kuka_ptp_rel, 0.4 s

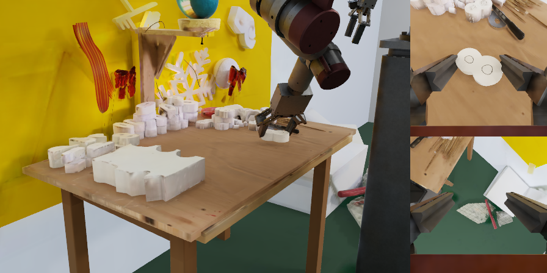R joints 103 -48 -63 -123 52 128 -16, 308 -485 263, 28 0 -96, 59 -79 17, 82. L joints 61 106 -2 -45 17 43 -81, 330 -46 29, 50 -42 -75, -64 -77 0, 67. Camera -249 957 366, 61 -74 -29, -77 -64 0

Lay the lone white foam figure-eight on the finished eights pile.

L: PTP_REL {A1 -1.49, A2 -4.66, A3 -1.99, A4 -11.82, A5 -4.33, A6 6.46, A7 5.65}
L: GRIP(56.0)
